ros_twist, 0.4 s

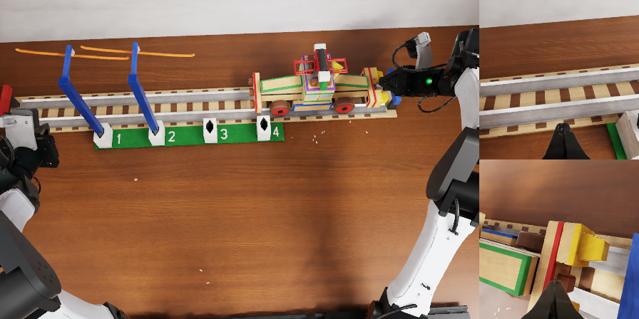R 536 -338 96, 47 57 -67, 24 -81 -53, 0. L 433 433 118, 89 -6 -45, -8 -100 -1, 0. Camera 29 22 899, 37 -1 -93, -4 -100 0

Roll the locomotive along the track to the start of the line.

right_twist: {linear: {x: 0.000, y: 0.000, z: 0.000}, angular: {x: 0.00, y: 0.00, z: 0.00}}
right_gripper: {position: 0.000}
left_twist: {linear: {x: 0.018, y: 0.000, z: -0.014}, angular: {x: 0.01, y: 0.01, z: 0.00}}
left_gripper: {position: 0.000}
